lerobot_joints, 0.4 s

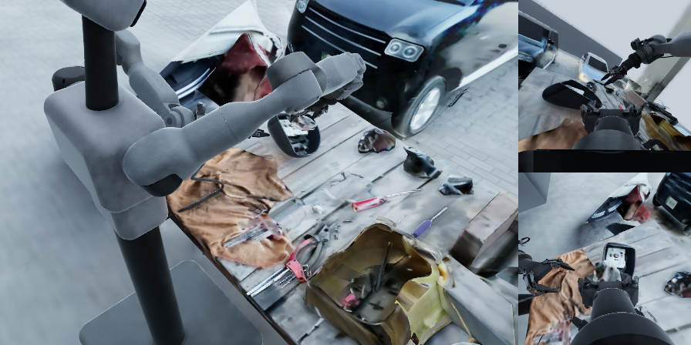R joints 56 67 -115 60 91 -21 -62, 620 -70 206, 1 54 -84, 95 -26 -16, 85. L joints 157 45 -90 -126 -95 -33 -41, 482 -36 197, 81 -55 -21, -42 -78 46, 89. Camera -279 -880 1029, 49 56 -66, 75 -66 0
{"right_j1.pos": 55.7, "right_j2.pos": 66.8, "right_j3.pos": -114.6, "right_j4.pos": 60.0, "right_j5.pos": 90.6, "right_j6.pos": -20.7, "right_j7.pos": -62.2, "right_grip.pos": 95, "left_j1.pos": 156.6, "left_j2.pos": 44.7, "left_j3.pos": -90.5, "left_j4.pos": -125.8, "left_j5.pos": -95.5, "left_j6.pos": -33.4, "left_j7.pos": -41.3, "left_grip.pos": 99}

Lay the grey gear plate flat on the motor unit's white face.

{"right_j1.pos": 50.5, "right_j2.pos": 71.7, "right_j3.pos": -112.2, "right_j4.pos": 55.6, "right_j5.pos": 95.9, "right_j6.pos": -25.4, "right_j7.pos": -55.9, "right_grip.pos": 82, "left_j1.pos": 156.6, "left_j2.pos": 44.7, "left_j3.pos": -90.5, "left_j4.pos": -125.8, "left_j5.pos": -95.5, "left_j6.pos": -33.4, "left_j7.pos": -41.3, "left_grip.pos": 100}
